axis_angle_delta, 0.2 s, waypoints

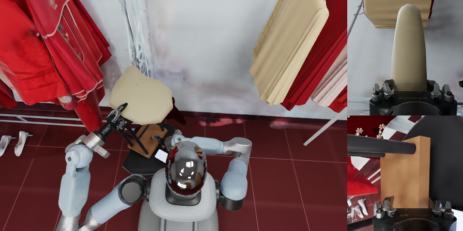R 389 200 511, 31 60 -74, -33 -66 -68, 71. L 334 265 1034, 82 -57 7, 6 -4 -100, 65. Camera -156 29 1817, 50 3 -86, 6 -100 0

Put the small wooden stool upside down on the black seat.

right position: -0.9 -1.8 -1.4; rotation: -0.76 0.63 -0.18 2.9; gripper: 7.0
left position: 0.0 0.0 0.0; rotation: 0.30 -0.71 0.63 0.1; gripper: 2.4
